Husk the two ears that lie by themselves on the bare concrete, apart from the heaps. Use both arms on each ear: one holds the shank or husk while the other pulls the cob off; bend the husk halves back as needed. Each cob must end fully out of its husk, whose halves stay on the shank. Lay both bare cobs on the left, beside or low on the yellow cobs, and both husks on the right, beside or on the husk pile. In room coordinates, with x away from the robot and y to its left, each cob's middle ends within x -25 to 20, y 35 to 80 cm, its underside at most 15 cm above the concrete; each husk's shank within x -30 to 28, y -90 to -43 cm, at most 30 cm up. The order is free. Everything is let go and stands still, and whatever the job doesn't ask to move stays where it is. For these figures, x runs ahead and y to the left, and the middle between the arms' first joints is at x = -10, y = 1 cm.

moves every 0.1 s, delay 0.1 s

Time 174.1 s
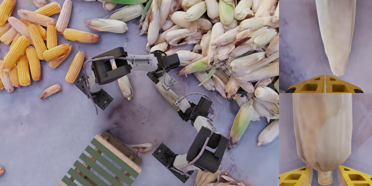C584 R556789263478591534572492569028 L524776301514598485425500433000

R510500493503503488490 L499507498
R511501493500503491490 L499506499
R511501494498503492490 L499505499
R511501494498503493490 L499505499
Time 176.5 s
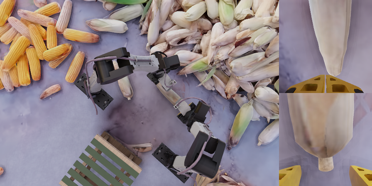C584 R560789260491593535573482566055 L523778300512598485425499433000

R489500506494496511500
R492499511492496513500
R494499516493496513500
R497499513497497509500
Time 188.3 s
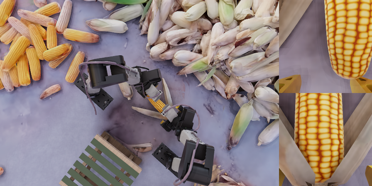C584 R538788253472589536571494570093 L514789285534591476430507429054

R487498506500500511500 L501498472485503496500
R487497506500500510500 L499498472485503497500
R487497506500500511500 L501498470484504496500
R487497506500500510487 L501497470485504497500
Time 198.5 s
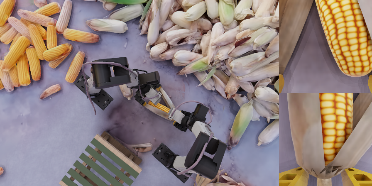C584 R549789248468593516549502587037 L514789277539584463432499426093

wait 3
R499499499497500503490
R499498499493500504490
R499497500491500506490 L500497499499499499500
R502496504491500506490 L499495498499497500500
R502498504495500504490 L496495495499495500500
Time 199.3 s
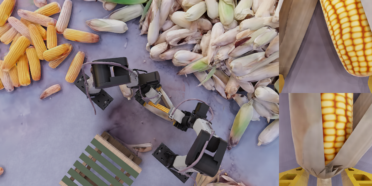C584 R548788247463593506548513587036 L514788277540584463433500426093

R502500504 L494496493500492500500
R501500504 L490498486500491501500
R501500504 L486499482499489502500
R501500504 L484500480499487503500
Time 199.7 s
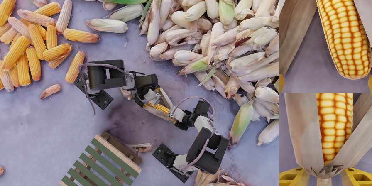C584 R548788247462592505547515587036 L513786273545583466437502422093

R501500504 L483500481499485504500
R501500504 L484501482499485505500
R500499503 L486502485500485504500
R500499503 L490503490500488504500
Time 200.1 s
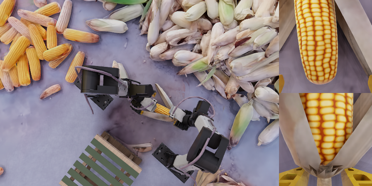C584 R548789247462592504547516587036 L509785265548582469445501417093

R500499503 L492503495501491503500
R500499503 L495503500501493503500
R500499503 L497503501501495502500
R499499502 L497505507501497502493
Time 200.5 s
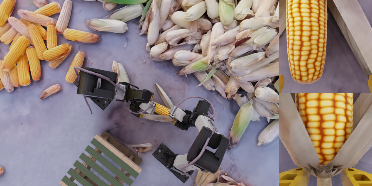C584 R548789247462592504547515587036 L508785264548583472450500413093

R499499502 L497506511501498501493
R499499502503501499490 L497508514501499501489
R500500502505501498490 L496509514501499502492
R499500500506501497490 L494511512501501503500
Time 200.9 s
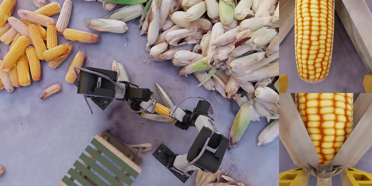C584 R549789249463593507548513587035 L509785267550582474453501412080

R497500495506500497490 L493511510501501503492
R497499494506500496490 L493511510501501503492
R497498494506500496490 L493510509500501503500
R498498495505500497490 L493510508500501503500
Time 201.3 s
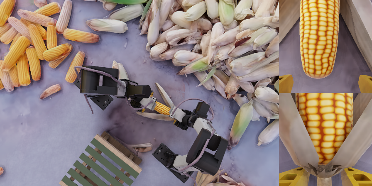C584 R549790249465593513549506587035 L508786270550583474453501412072

R498498495503499498490 L494509505500501503500
R498498496 L493508503500501503500
R498498496 L494508502500501503500
R498498496 L494508502500500503500
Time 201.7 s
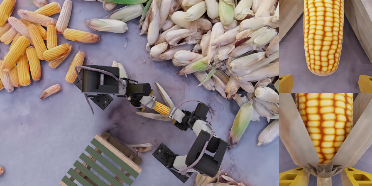C584 R549790249466593515549504587035 L508786270550583473452501412072

R498498496 L494508502500500503500
R498499496 L494507502500500503500
R499499497 L495506502
R500500498 L496503501
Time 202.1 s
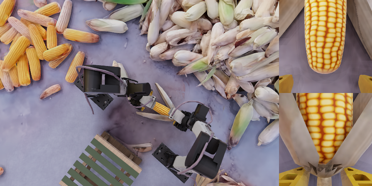C584 R548789248467593516549503587035 L508787271548583473452500412072

L497502500
L498501500
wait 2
L505501497
L510502494
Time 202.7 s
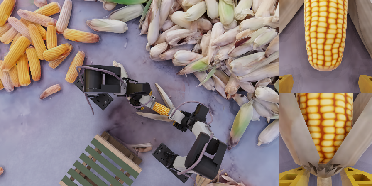C584 R548789248467593516549503587035 L507788271548584473452500413072

L517501491500500500492
L524498489501500498492
L527496488501499497492
L526497489501498498495
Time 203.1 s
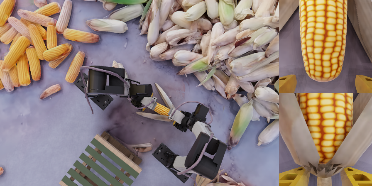C584 R548789248467593516549502587035 L510789268546584472450499413063

L526498490501498498494
L526498490
R500500500499500499540 L520497492501498498495
R500500500499500499540 L515496495
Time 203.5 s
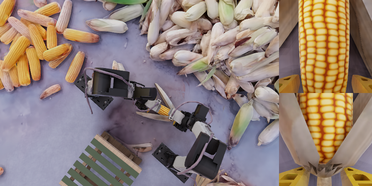C584 R548789248467593516549502587042 L515790266546584473451499413056

R500500499499501499540 L511496497
R500501499499500499522 L510496497
R500501499499500499516 L511496497
R500501499499500500506 L510496496
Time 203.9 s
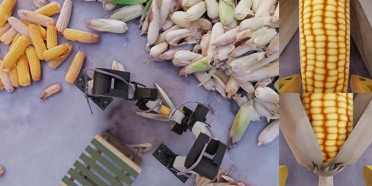C584 R548789248467593516548502588093 L515790266546584473451499413054

L508497497
L505498499
L503499499
R497499502501501502500
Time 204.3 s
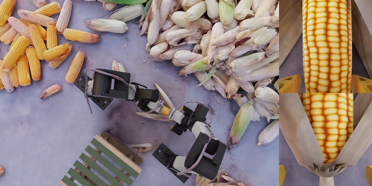C584 R548789248467593516548502588093 L518789265548584474452500412054

R494498504502501505500
R493498503502501505500
R491497505503501506500 L500500500500501500478
R490497505504501507500 L500500500500501500478
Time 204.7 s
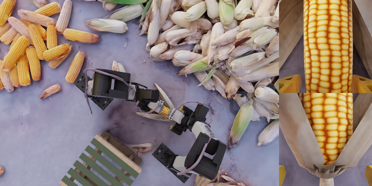C584 R547789248465592517548502588093 L518789265548584474452500412049

R489497505504501508500 L500500500500500500489
R488497505504501509500 L500500500500500500489
R488496505504501509500 L500500500500500500489
R488497505503501509500
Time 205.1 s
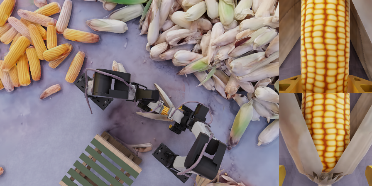C584 R545788250461589521548501588093 L518789265548584474452500412044

R490498503502501507490
R492499502501501506490
R494500500500501505494
R494501500500501504500
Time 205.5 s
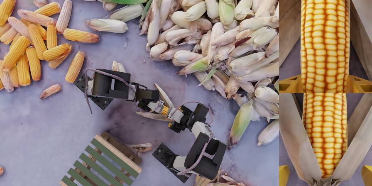C584 R544787251458588523548501588084 L518789265548584474452500412044

R495501500500501503500
R495501499500501503500
R496502498499500503500
R497502498
